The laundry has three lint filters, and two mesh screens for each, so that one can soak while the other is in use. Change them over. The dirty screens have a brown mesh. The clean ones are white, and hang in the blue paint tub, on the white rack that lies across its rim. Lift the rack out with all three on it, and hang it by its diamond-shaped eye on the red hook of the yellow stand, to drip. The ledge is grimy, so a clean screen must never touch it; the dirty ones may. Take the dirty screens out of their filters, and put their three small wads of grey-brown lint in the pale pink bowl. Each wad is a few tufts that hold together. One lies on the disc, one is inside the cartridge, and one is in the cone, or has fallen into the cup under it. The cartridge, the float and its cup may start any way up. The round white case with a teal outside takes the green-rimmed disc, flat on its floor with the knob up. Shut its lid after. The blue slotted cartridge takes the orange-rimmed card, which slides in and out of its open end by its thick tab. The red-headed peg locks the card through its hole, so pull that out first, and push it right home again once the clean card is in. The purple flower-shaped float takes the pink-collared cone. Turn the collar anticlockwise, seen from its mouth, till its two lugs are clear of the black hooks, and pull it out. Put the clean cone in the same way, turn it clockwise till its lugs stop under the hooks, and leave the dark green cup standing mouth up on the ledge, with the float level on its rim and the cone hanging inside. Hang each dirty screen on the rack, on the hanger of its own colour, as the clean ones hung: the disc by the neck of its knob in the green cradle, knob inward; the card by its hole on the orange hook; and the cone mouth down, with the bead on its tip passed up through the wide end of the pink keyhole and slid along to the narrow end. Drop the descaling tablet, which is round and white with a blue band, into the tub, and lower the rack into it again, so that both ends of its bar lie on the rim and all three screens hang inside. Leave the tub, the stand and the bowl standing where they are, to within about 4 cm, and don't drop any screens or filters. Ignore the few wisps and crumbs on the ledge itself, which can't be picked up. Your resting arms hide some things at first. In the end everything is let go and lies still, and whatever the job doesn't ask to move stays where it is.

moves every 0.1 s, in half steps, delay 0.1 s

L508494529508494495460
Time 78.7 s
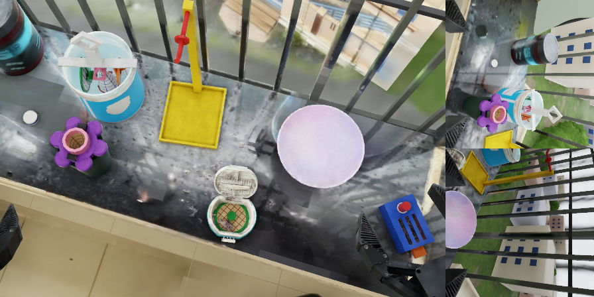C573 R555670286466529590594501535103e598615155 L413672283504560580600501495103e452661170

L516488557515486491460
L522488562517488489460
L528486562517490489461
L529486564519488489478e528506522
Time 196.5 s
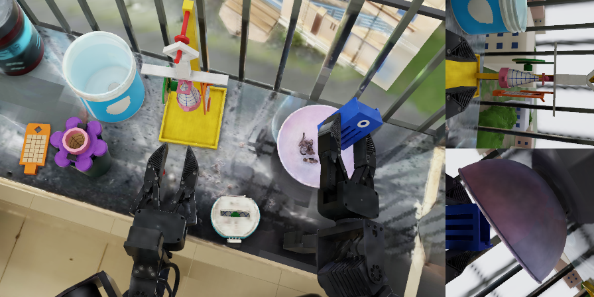C573 R549694320508511599418444513056e597658202 L479703311515513598599500485034e414649210

L530494522510500499500
L523498518508500499500
L517496515508500499500
L513498511506498498500
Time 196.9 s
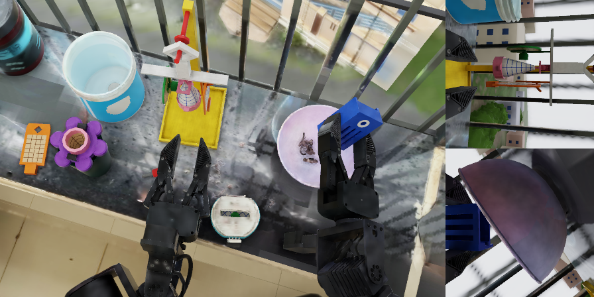C573 R549694320508511599418444513056e597658202 L484702314515506599599500485034e420652212

L511498509506498498500
L509498509
L509498509504500500500
L509496511e516510497
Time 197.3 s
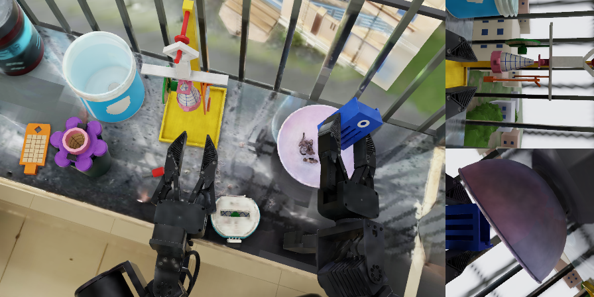C573 R549694320508511599418444513056e597658202 L487702316515502599599500485034e424655213

L507498509504500498500e518510495
L502500504
hold
L498498502
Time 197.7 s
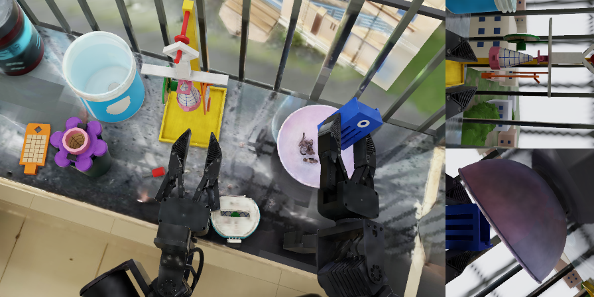C573 R549694320508511599418444513056e597658202 L488702317516500599599500484034e427656213

L498498502
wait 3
L506500523500500500495
L511500541500500500495
L509494543502498500495
L505492536
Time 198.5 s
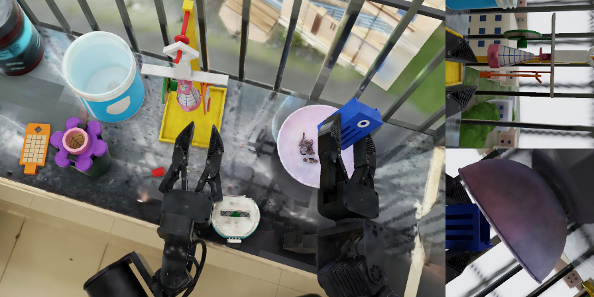C573 R549694320508511599418444513056e597658202 L489702321515500599599500485031e429657215

L506496530
L506496529
L504496524
L501496514
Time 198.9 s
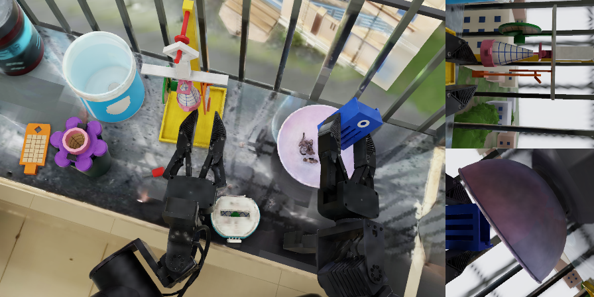C573 R549694320508511599418444513056e597658202 L490702327515500599599500485029e433657218

L499496512
L501498514
L501498518
L501496516
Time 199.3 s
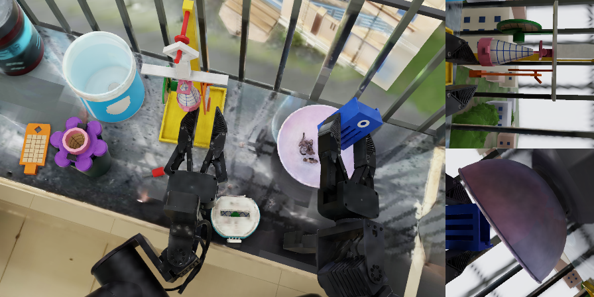C573 R549694320508511599418444513056e597658202 L491702329515500599599500485029e434657219

L501496516
L501496512
L499496508
L498498504
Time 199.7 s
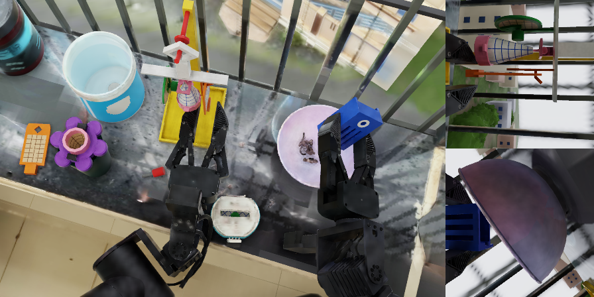C573 R549694320508511599418444513056e597658202 L491702331515500599599500485029e435657220

L498498504
hold
hold
hold
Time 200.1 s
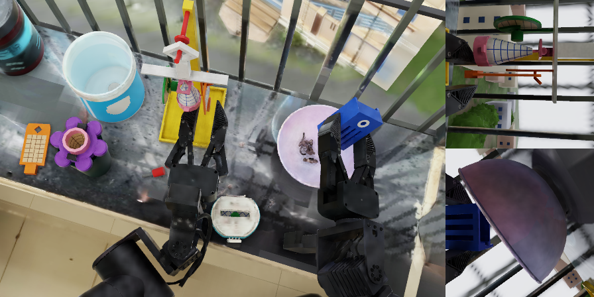C573 R549694320508511599418444513056e597658202 L491702331515500599599500485029e435657220

hold
L500500500500500500471
L500500500500500500471
L500500500500500500479
L500500500500500500492
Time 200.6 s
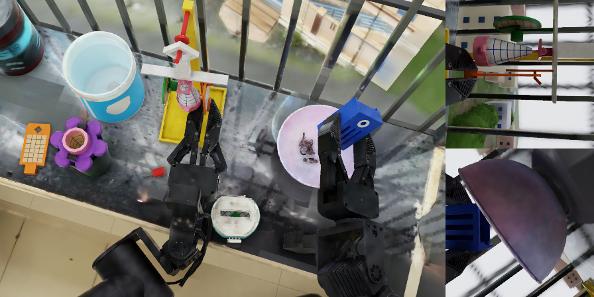C573 R549694320508511599418444513056e597658202 L491702331515500599599500485010e435657220

L500500500500500500492
L500500500500500500492
L506496498498500494492
L510494499497500490492
L516490497499502486492
L517492493499502484492
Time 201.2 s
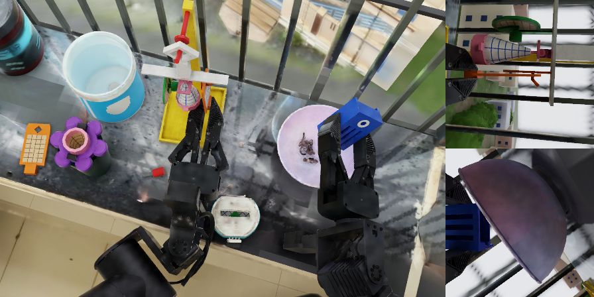C573 R549694320508511599418444513056e597658202 L492701332515500599599495485010e435657220

L515496493497500490492
L515496493
L514492495
L514492495500500498492
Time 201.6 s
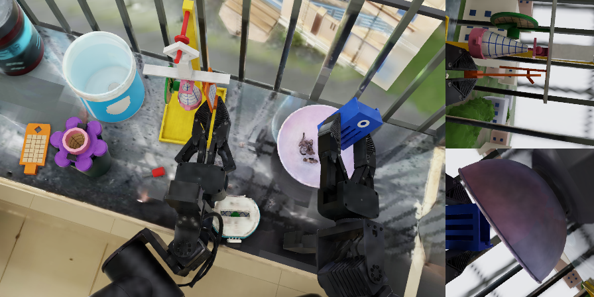C573 R549694320508511599418444513056e597658202 L495699331515500599598489485010e436658220

L516496495
L516498495500500502492
L516500495500500504492
L514500495502502504492
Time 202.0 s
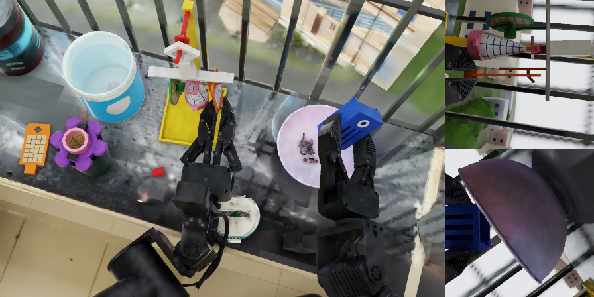C573 R549694320508511599418444513056e597658202 L497698330514500599598490486010e437658220

L516500497502502504492
L514504497500500506492
L510502497
L506498498
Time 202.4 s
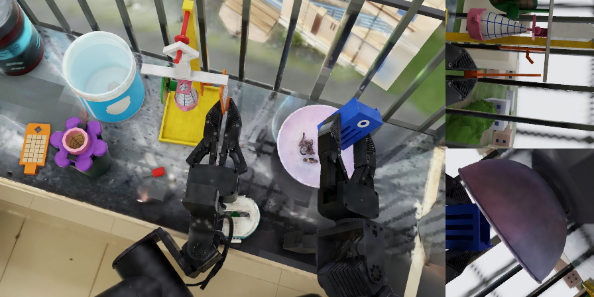C573 R549694320508511599418444513056e597658202 L499699330515501599599493485010e438658221

hold
hold
hold
hold
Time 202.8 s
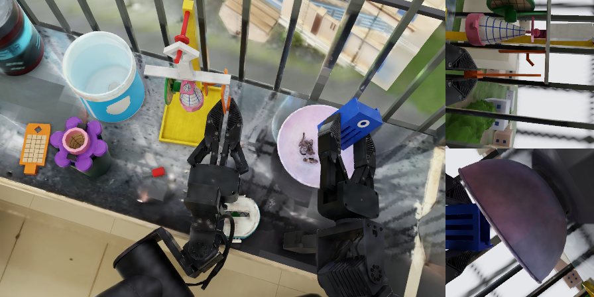C573 R549694320508511599418444513056e597658202 L500699330515501599599493485010e437658220

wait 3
L496500470502500502492
L490502439502500506492
L490510439
L491510437496502504492
L491502431496502504492
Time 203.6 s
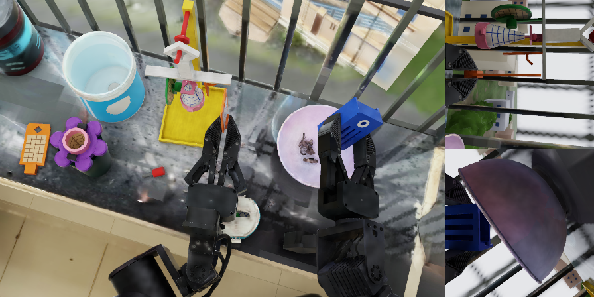C573 R549694320508511599418444513056e597658202 L499698321515500599599496485010e432657216

L491506433496502504492e465498453
Re509500511 L497498436482504495492e452488448
Re509500511 L501488432469506486492
L505474432467510480492
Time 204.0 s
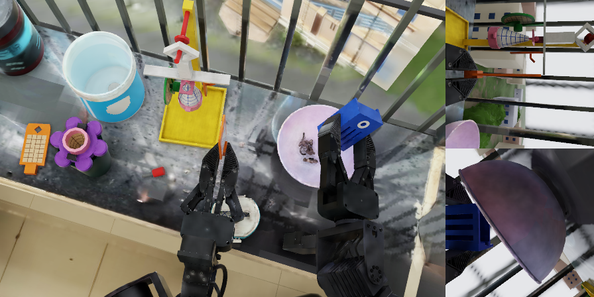C573 R549694320509511599418444513056e598658203 L498698308517508598598494483010e424655209

L506478438467510480492
L506480442467510482492
L508476446469512480492
L507478452469512480492
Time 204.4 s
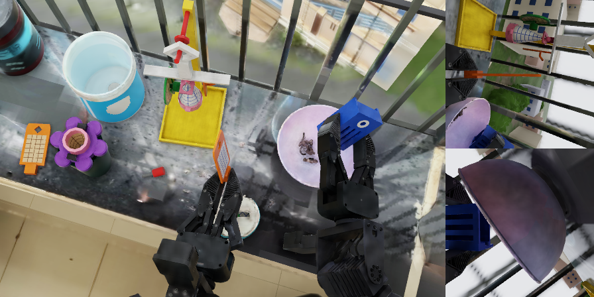C573 R549694320508511599418444513056e598658203 L500694296527529592595475480010e411648203

L507480452469512480492
L509478455471512480492e462462475
L507482456471512480492e466462475
R492504493488488497490 L507486458471510480492
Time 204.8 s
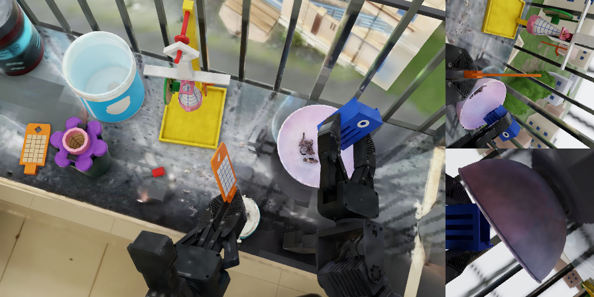C573 R549694320508511599418444513056e600657204 L503690286540543581588457479010e403639200

R485508485474478494490 L507488458471512480492
R481500479471474492490 L509486465472512478492
R476498476471474492490 L506486470471512480492
R472494478470474494490 L510488471473514480492
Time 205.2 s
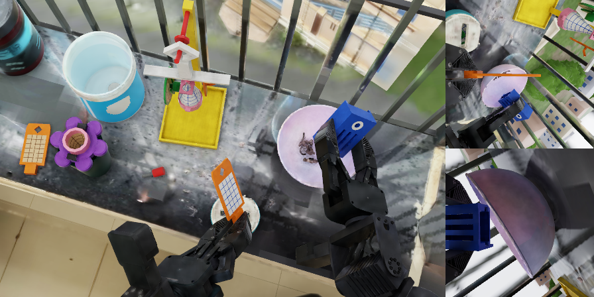C573 R547697318496529596414449511056e611652207 L506689277555553565577439484010e397632198

R469490480472474496490 L510488475475514480492
R465484481472474496490 L510492477473512480492
R463482483472476496490 L512492479473512480492
R459474487472476496490 L511496481475514480492
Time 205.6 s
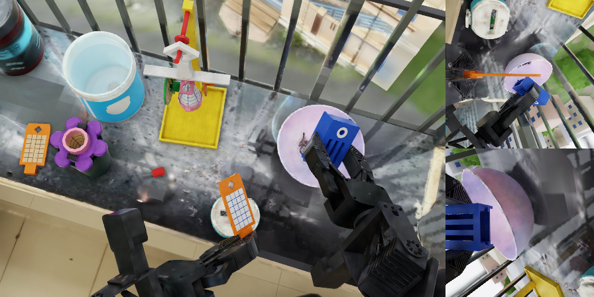C573 R540697312481551584411454507056e623644215 L510688269569555547565425492010e394626199

R457476487472476496490 L509502483475514480492
R453472491472476498490 L511506487473514482492
R453476491472478498490 L515506489473514482492
R452476495472480498490 L519506493473514480492e516522525
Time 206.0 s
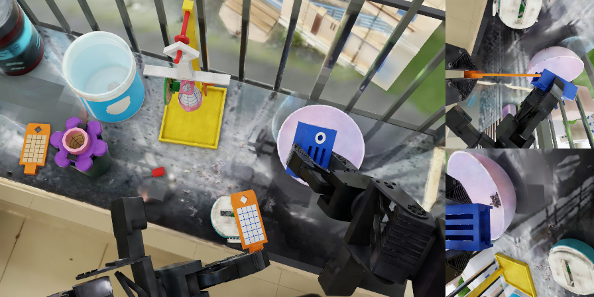C573 R531696307470570565409458503056e626640227 L514688263582551527553415502010e393625202

R452480495472480500490 L519510491473514480492e520530530
R454486499472480500490 L521514491473514480492
R456492499472480498490 L523516490471516482492
R471494506484488499490 L514512503485510491492
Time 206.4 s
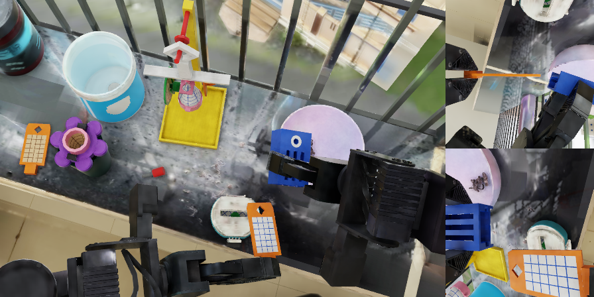C573 R522695303463583541409459500056e622641239 L518690259591542507541410515010e397629208

R475496506486490501490 L505506510
R475508490480488499490 L500500504
R472506496482490499490
R482500501490494501490
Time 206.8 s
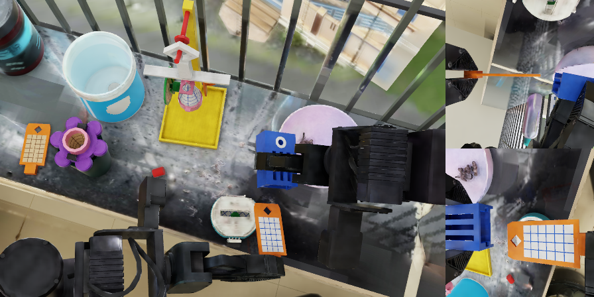C573 R518696302461588526408460498056e617642248 L519690259592540503539409517010e399631212

R486500501492494501490
R486504495490492499490
R484504497490494499490
R486504497490494499490
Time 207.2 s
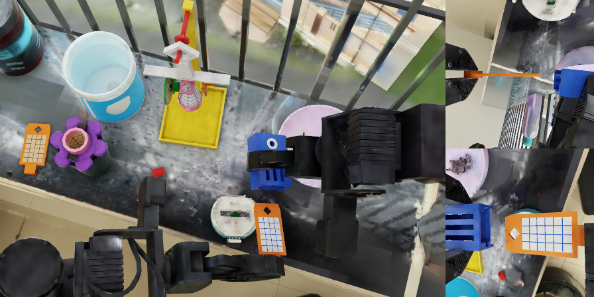C573 R515697301460590518408460497056e613643252 L519690259592540503539409517010e399631212

R486504495490494499490
R486504497490494499490
R488502497492494499490
R494500500
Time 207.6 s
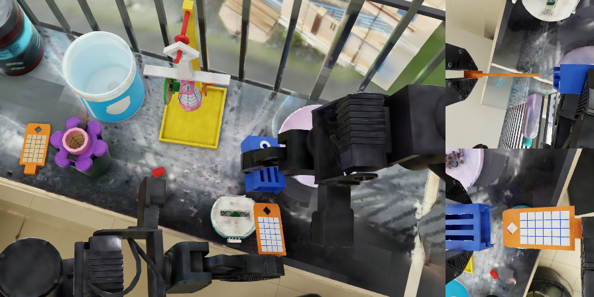C573 R513698300460591509408460497056e610643256 L519691259592540503539409517010e399631212

R496500500
hold
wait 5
L500500506
L501500510
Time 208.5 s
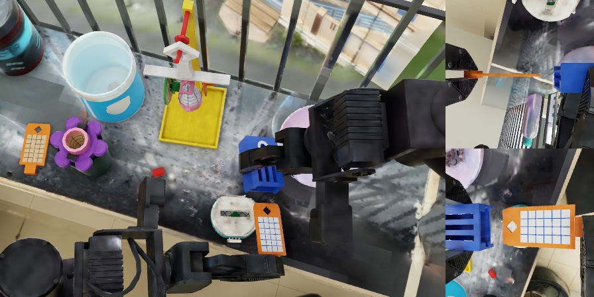C573 R512698300460591508408460496056e609643257 L519691260592540503539409517010e399631212

L501500514500498500492
L501500510
L501500512
L501500514
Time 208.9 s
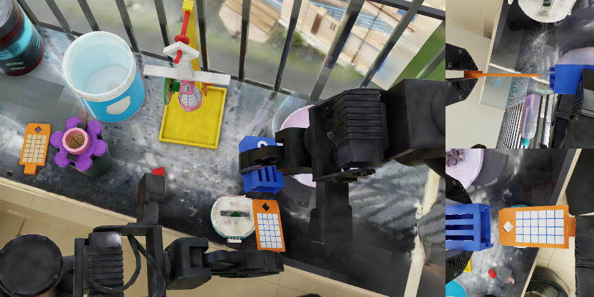C573 R512698300460591508408460496056e609643257 L519691261592540504539410518010e399631213

L501498516502498500492
L501498514
L503496510
L503494510
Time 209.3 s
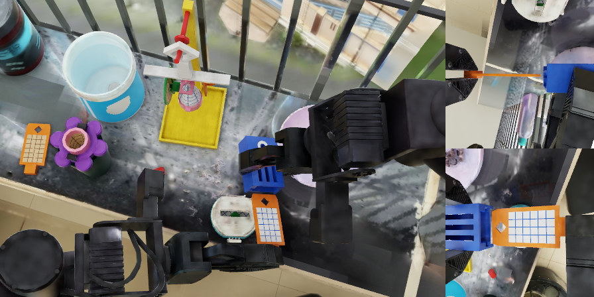C573 R512698300460591508408460496056e609643257 L519691263592540505539409518010e400632214

L499498510
L495502508
L498504506
L500506506
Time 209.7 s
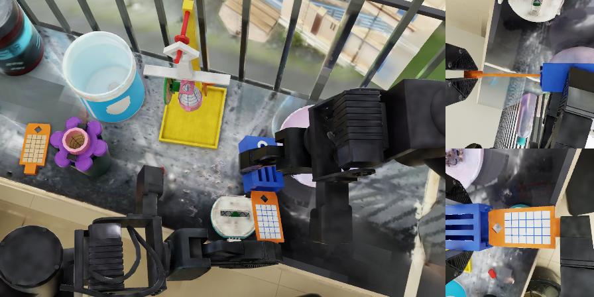C573 R512698300460591508408460496056e609643257 L519691265592540505539410518010e400632214

L506502506
L508498507
L503494508
L499494510
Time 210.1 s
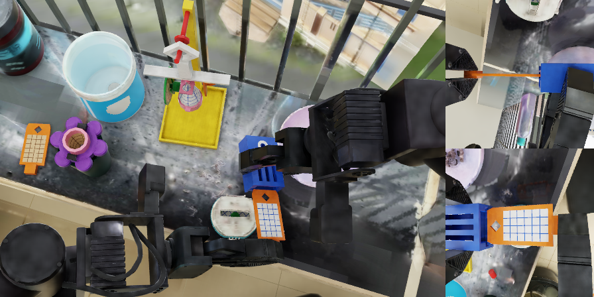C573 R512698300460591508408461496056e609643257 L519691265592540505538409518010e400632215

L495498508
L494500506
L498504506
L500506506
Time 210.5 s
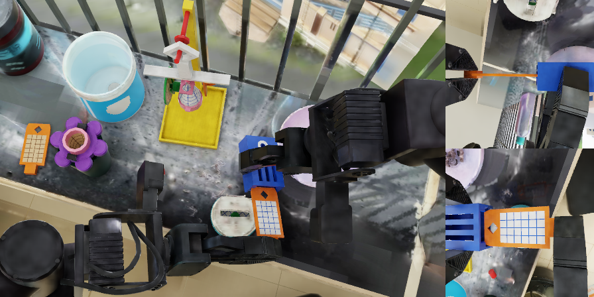C573 R512698300460591508408461496056e609643257 L519691266592540505538409518010e400632216

L501506510
L499504514
L499502516
L499502514
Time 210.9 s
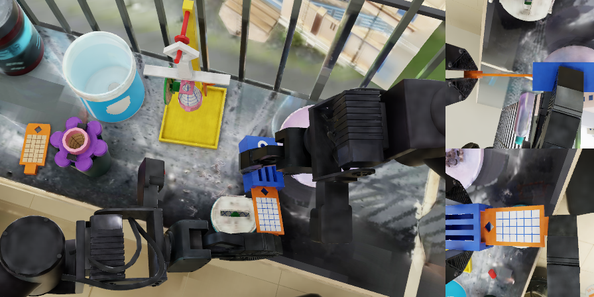C573 R512698300460591508408460496056e609643257 L519691268592539505538409518010e401632217

L499502512
L499502514
L499502516
L499502514
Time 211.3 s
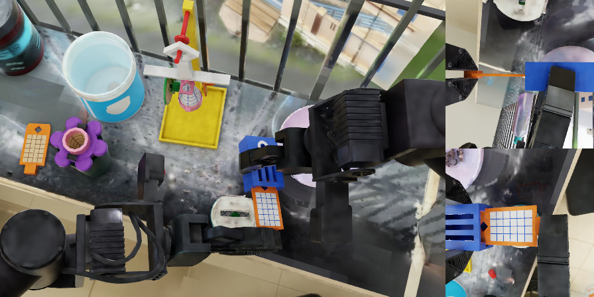C573 R512698300460591508408460496056e609643257 L519692270592540505538409518010e402633218

L499502514
L499502514
L497502516
L497502514
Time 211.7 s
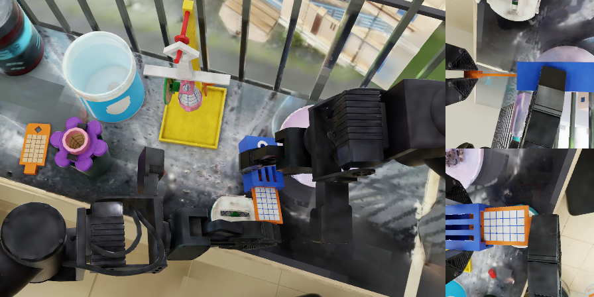C573 R512698300460591508408460496056e609643257 L519692272592540504538409518010e403633219

L499502514
L499502516
L499502516
L497502514
